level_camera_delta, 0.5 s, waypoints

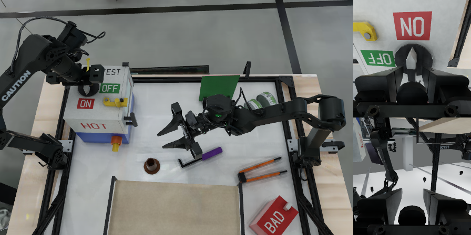R -44 768 296, -92 0 -40, 40 -1 -92, 36. L -308 783 504, 15 97 20, -99 14 7, 28. Camera 1034, -1 90 43, 100 1 0

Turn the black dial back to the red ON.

R500501500500500499501 L497440493524497481540
